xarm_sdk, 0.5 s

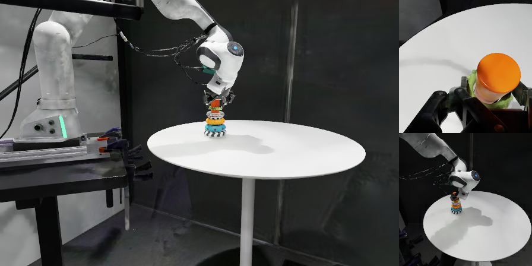R 637 115 137, 4 69 -72, 100 -8 -2, 65. Camera 119 -1203 345, 31 92 -23, 95 -32 0
arm.set_servo_cartesian([637.2, 114.8, 137.4, -178.1, -43.7, 83.9])
arm.set_gripper_position(622)

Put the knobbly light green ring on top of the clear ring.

arm.set_servo_cartesian([641.7, 117.9, 124.0, -179.6, -45.1, 85.0])
arm.set_gripper_position(241)
